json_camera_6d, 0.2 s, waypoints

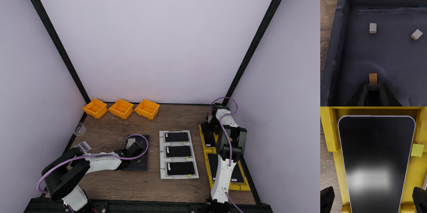R 341 186 949, 0 67 75, 100 3 -2, 87. L -178 290 877, -6 7 100, 100 -3 6, 11. Camera 859, 1 -69 -73
{"right": {"position": [0.341, 0.186, 0.949], "rotation": [0.038, -0.745, 0.666, 0.999, 0.029, -0.025], "gripper": 0.087}, "left": {"position": [-0.178, 0.290, 0.877], "rotation": [-0.037, -0.997, 0.070, 0.998, -0.032, 0.062], "gripper": 0.011}}

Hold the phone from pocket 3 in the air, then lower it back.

{"right": {"position": [0.343, 0.187, 0.951], "rotation": [0.038, -0.747, 0.664, 0.999, 0.029, -0.025], "gripper": 0.088}, "left": {"position": [-0.178, 0.290, 0.878], "rotation": [-0.032, -0.997, 0.077, 0.997, -0.027, 0.069], "gripper": 0.007}}
